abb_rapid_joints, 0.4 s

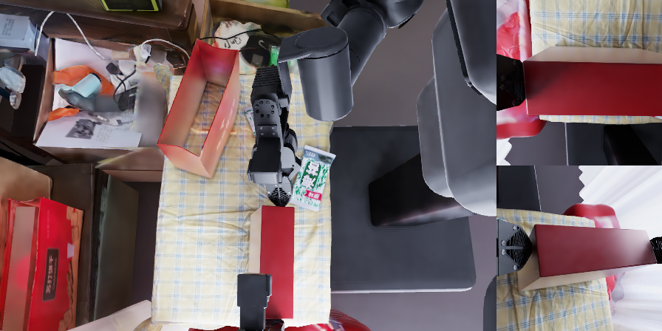R joints -7 -18 51 -130 45 71 85, 228 67 171, -15 58 -80, 98 -4 -21, 0. L joints -29 82 -56 -136 3 49 -68, 237 298 178, -21 -15 -97, -98 1 21, 0. Camera 285 179 965, 0 -22 -97, -100 -2 0
T_ROB_R: MoveAbsJ [-6.9,-18.0,50.6,-130.0,44.6,71.4,85.0], vmax, fine, tool0;
T_ROB_R: g_MoveTo 0.0;
T_ROB_L: MoveAbsJ [-28.9,82.2,-55.7,-136.2,2.9,49.1,-68.2], vmax, fine, tool0;
T_ROB_L: g_MoveTo 0.0;

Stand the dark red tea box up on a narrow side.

T_ROB_R: MoveAbsJ [-9.7,-16.6,49.8,-126.3,42.3,71.6,88.1], vmax, fine, tool0;
T_ROB_L: MoveAbsJ [-30.4,77.9,-56.1,-132.3,0.5,48.5,-74.6], vmax, fine, tool0;
T_ROB_L: g_MoveTo 0.4;
